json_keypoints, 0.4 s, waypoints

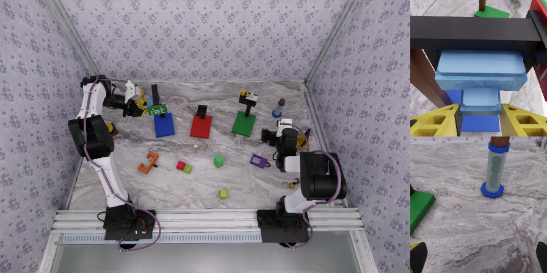R 379 -331 70, 89 -9 -45, -8 -100 4, 93. L 428 253 188, 14 -85 -50, -98 -18 3, 31. Camera -169 -1 957, 50 0 -86, 0 -100 -1
{"right": {"points": [272.2, -320.5, 123.7, 383.8, -275.1, 68.2, 374.3, -387.6, 72.2]}, "left": {"points": [410.8, 354.7, 248.4, 402.9, 247.8, 188.8, 453.0, 257.3, 187.0]}}

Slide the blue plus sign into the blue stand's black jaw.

{"right": {"points": [272.2, -320.5, 123.6, 383.8, -275.1, 68.3, 374.3, -387.7, 72.2]}, "left": {"points": [406.7, 346.1, 263.8, 404.4, 240.9, 202.8, 443.7, 247.5, 203.1]}}
